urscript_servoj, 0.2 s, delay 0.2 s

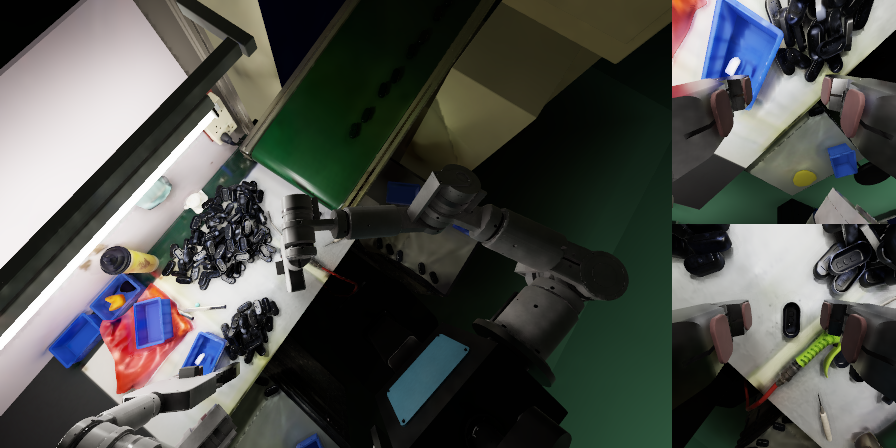R joints 0 110 26 -36 69 91 -4, 530 100 41, 13 19 -97, 82 -57 0, 101. L joints -150 -72 113 -105 -69 149 -23, 440 453 113, -8 0 -100, -63 -77 5, 102. Camera 383 5 1037, 14 -15 -98, -70 -72 1
servoj([-0.0054, 1.9134, 0.4474, -0.6332, 1.2106, 1.5882, -0.0784]) # right
rq_move(0) # right
servoj([-2.6173, -1.2602, 1.9780, -1.8343, -1.2048, 2.6008, -0.3951]) # left
rq_move(0) # left

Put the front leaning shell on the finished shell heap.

servoj([-0.0152, 1.9081, 0.4425, -0.6276, 1.2103, 1.5768, -0.0993]) # right
rq_move(127) # right
